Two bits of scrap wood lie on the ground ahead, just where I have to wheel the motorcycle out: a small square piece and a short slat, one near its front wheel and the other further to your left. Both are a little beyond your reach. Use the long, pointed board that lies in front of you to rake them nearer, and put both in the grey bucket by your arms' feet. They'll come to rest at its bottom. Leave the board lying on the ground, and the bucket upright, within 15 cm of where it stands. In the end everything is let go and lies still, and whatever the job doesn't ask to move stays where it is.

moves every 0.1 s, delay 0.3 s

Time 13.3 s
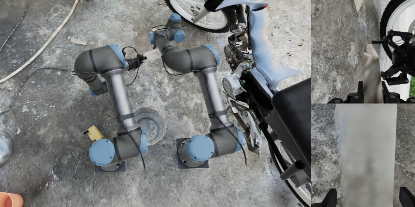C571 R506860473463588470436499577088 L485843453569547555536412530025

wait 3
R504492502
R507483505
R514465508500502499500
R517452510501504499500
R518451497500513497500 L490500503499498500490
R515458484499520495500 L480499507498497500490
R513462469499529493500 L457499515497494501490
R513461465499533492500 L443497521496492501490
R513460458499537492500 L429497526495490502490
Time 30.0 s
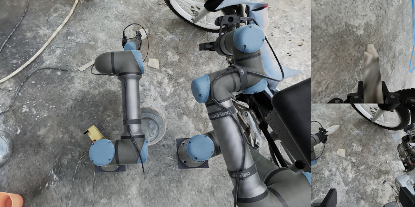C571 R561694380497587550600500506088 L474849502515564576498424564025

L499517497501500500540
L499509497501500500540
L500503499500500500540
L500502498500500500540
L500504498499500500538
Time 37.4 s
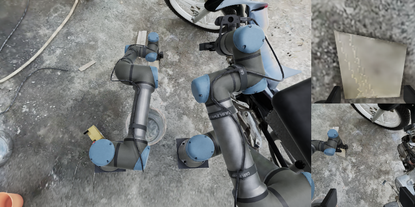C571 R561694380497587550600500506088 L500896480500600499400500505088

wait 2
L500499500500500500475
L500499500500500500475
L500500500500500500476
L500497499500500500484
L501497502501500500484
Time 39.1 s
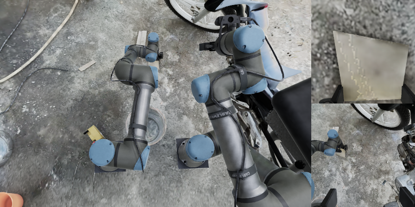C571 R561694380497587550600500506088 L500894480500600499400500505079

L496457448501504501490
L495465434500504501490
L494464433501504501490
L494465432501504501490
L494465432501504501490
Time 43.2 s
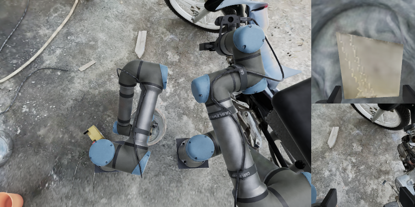C571 R561694380497587550600500506088 L488891341495600503403495522087

hold
L499490499
L499481499
L500459500
L501446501
L501431501
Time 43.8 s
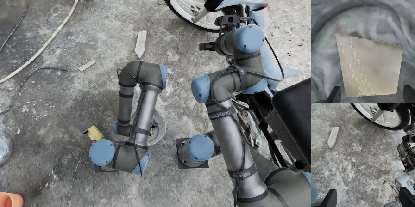C571 R561694380497587550600500506088 L488890341496600503403495522088

L501428501
L499426503
L497426505
L485437515500503500495
L475447524500505500495
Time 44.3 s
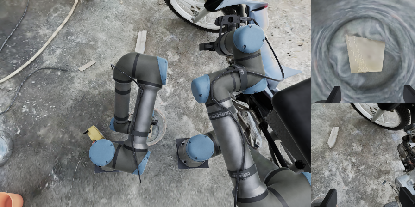C571 R561694380497587550600500506088 L488864340496600503403495522088

L459471537500508500487
L451484544500509499491
L445501549500510499485
L446503551500510499492
L447509551500510500487
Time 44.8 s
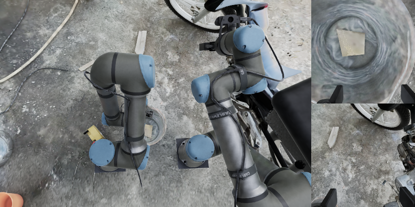C571 R561694380497587550600500506088 L477840350496600503404495529078

L448510551499510500494
L448513552499509500494
L449513552499509500500
L450515552500508500500
L451516553500508499500
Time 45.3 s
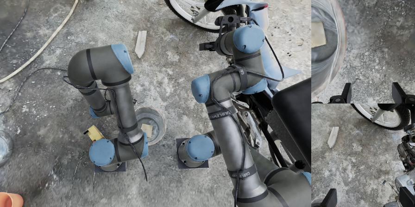C571 R561694380497587550600500506088 L451844375497600502411496545061

L451517553500508499500
L451517553499508499500
L451517553499508500500
L452518553499508500500
L452518553500508500500
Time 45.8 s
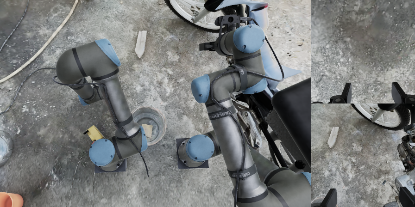C571 R561694380497587550600500506088 L428851399498600502417497556060

L451518552500508500500
L451517552500508499500
L451517553499508499500
L451517553499508499500
L452518553499508500500
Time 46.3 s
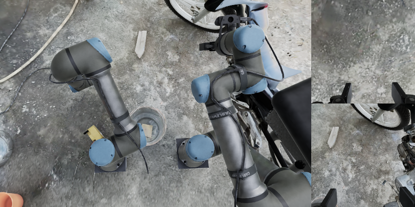C571 R561694380497587550600500506088 L406859422499600501425498566060

L451518552500509500500
L451518552500508500500
L451520551500508500500
L453524551499507500500
L460531544499506500500
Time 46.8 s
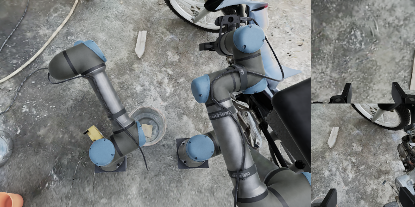C571 R561694380497587550600500506088 L384867446499600501434499575060

L465536538499504500500
L478533523
L485527515
L495514504
L497506502
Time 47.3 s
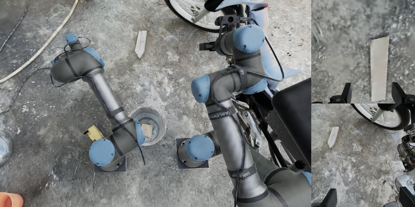C571 R561694380497587550600500506088 L368878464500600500440500580060

hold
hold
hold
hold
hold
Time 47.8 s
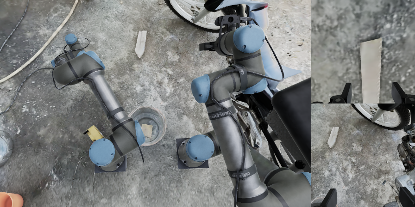C571 R561694380497587550600500506088 L365883466500600500440500580060

L500507501
L500515501
L500524501
L501527499
L501525499
L501521499
L501513499
L501507499
L501503499
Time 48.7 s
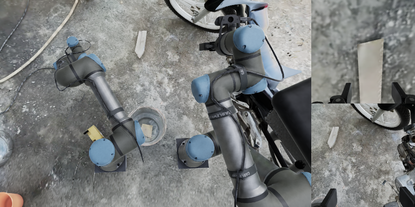C571 R561694380497587550600500506088 L365892467499600500440500580060

L501503499
L500502500
hold
hold
hold
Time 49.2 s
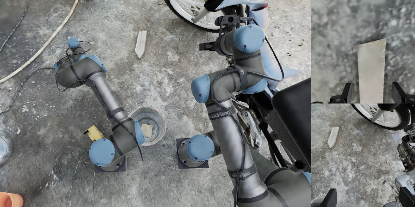C571 R561694380497587550600500506088 L365895467500600500440500580060

hold
L501500499500500500460
L501500499500500500460
L500500499500500500460
L499498502501500500477
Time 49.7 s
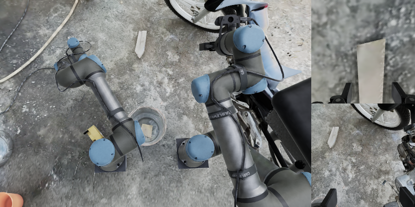C571 R561694380497587550600500506088 L365895467500600500440500580060

L499498502501500500483
L499498501501500500483
L499499500500500500483
hold
hold
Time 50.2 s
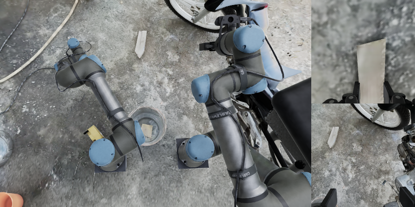C571 R561694380497587550600500506088 L365895467500600500440500580036

hold
hold
L501491499
L501480499
L508462492
L514451486500501501490
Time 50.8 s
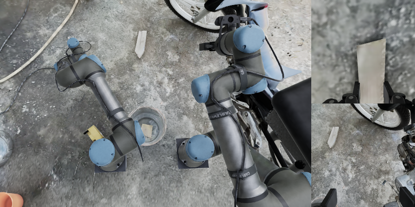C571 R561694380497587550600500506088 L365894466500600500440500580036

L530454468500502501490
L540463459500503502490
L548472449500503502490
L548473450500503502490
L548474448500503502490
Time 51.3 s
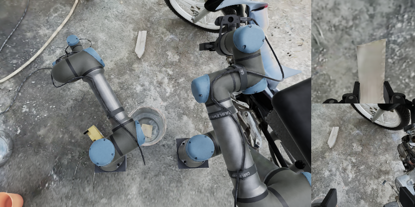C571 R561694380497587550600500506088 L372879459499600500441500581036

L549474449500503502490
L549474448500503502490
L549474449500503502490
L548474449500503502490
L549475449500503502490
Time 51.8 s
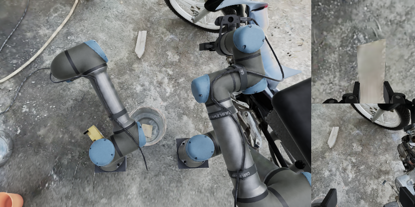C571 R561694380497587550600500506088 L394867435496600499446498584036

L549475448500503502490
L549475448500503502490
L548475448500503502490
L548476448500503502490
L549478447500502502490
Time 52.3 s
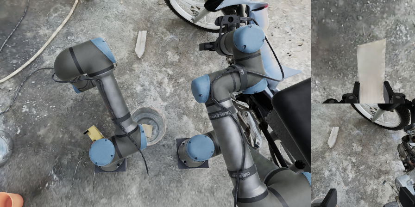C571 R561694380497587550600500506088 L419855409493600499450497587036

L550479447500502502490
L550482447
L550484446500502501490
L551488445
L551490445500502501490
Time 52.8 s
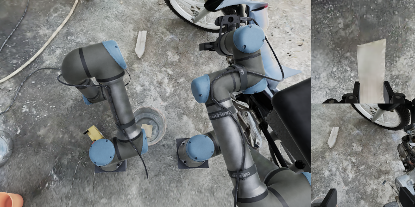C571 R561694380497587550600500506088 L439846387490600499453496588036

L551494445
L551496444
L552498444
L552500444
L548501447
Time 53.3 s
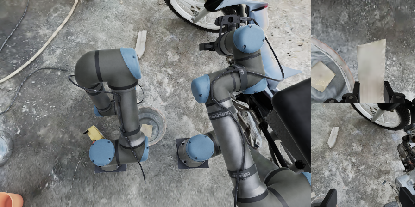C571 R561694380497587550600500506088 L461842362489599499456496589036

L545502450
L533501463
L524501473
L510500488
L505500494
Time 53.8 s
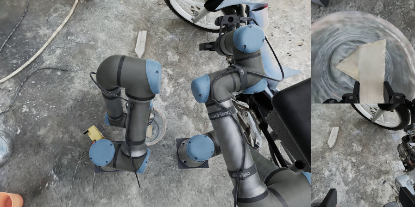C571 R561694380497587550600500506088 L485841337489599500456495589036

hold
hold
L500510499
L499519499
L499538499
L499549500
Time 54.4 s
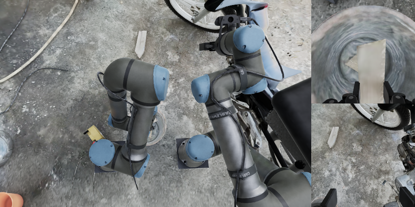C571 R561694380497587550600500506088 L487842334489599500456495589036

L499560499
L499563499
L498559499
L499554499499500501490
L499542499
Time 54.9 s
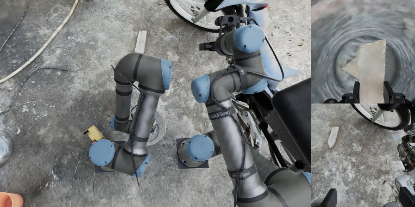C571 R561694380497587550600500506088 L487861334489599500455495589036

L500535499
L499526500500500500520
L500523500500500500520
L500513500500500500520
L500506500500500500511
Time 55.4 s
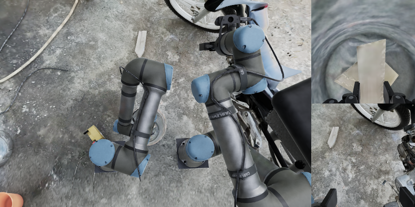C571 R561694380497587550600500506088 L487881333488599499456496589036

hold
hold
L500489500
L500479500
L500455500
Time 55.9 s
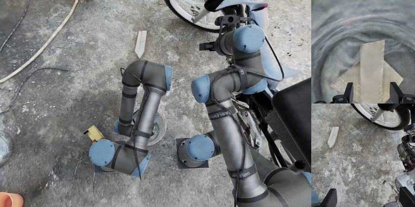C571 R561694380497587550600500506088 L487886333488599499455496589055

L500441500
L500425500
L501423501
L501425501
L501429501
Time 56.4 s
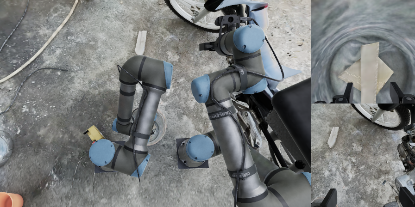C571 R561694380497587550600500506088 L486866333488599498456496589055

L500447501
L500462501
L500484500
L500493500
hold
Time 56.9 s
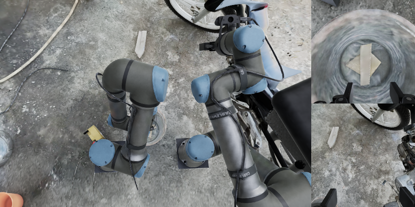C571 R561694380497587550600500506088 L487839333488599499456496589055

hold
hold
hold
hold
hold
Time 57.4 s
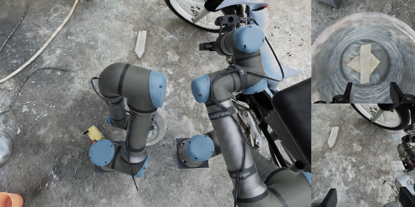C571 R561694380497587550600500506088 L487837333488599499456496589055

hold
hold
hold
hold
hold
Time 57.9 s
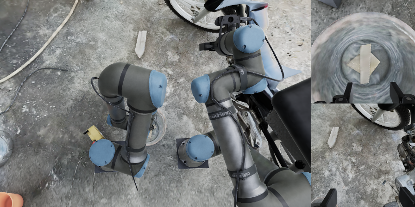C571 R561694380497587550600500506088 L487837333488599499456496589055

hold
hold
hold
hold
hold
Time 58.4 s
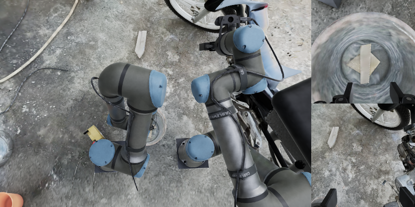C571 R561694380497587550600500506088 L487837333488599499456496589055

done
